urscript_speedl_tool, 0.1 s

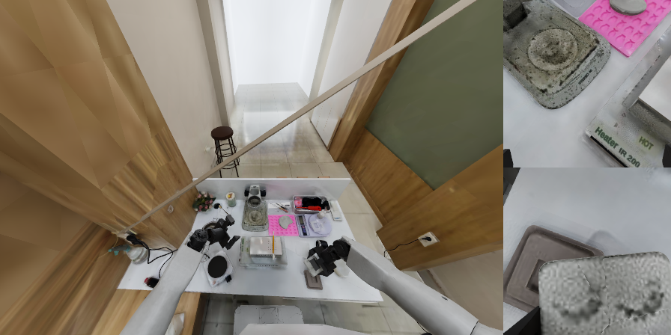R 291 897 167, -43 89 -16, -40 -3 92, 75. L -128 747 291, 55 71 44, 63 0 -78, 89. Base. Camera 978, -3 70 71, 100 4 0

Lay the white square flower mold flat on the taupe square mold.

speedl(in_tool([0.068, -0.199, 0.099, 0.13, 0.09, 0.01]), a=5) # right
rq_move(60) # right
speedl(in_tool([0.000, 0.000, 0.000, 0.00, 0.00, 0.00]), a=5) # left
rq_move(1) # left
set_base([0.000, 0.000, 0.00])
